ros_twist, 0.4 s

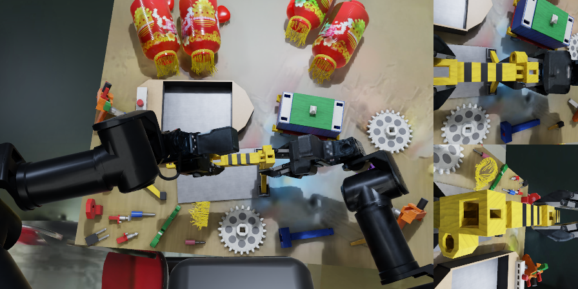R 361 -99 113, -6 87 -49, 100 6 0, 26. L 354 22 196, 3 -50 -86, -100 -6 0, 28. Camera 155 20 1162, 24 0 -97, 0 -100 0

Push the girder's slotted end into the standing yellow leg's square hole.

right_twist: {linear: {x: 0.000, y: 0.000, z: 0.000}, angular: {x: 0.00, y: 0.00, z: 0.00}}
right_gripper: {position: 0.000}
left_twist: {linear: {x: 0.000, y: -0.008, z: 0.002}, angular: {x: 0.00, y: 0.00, z: 0.00}}
left_gripper: {position: 0.000}
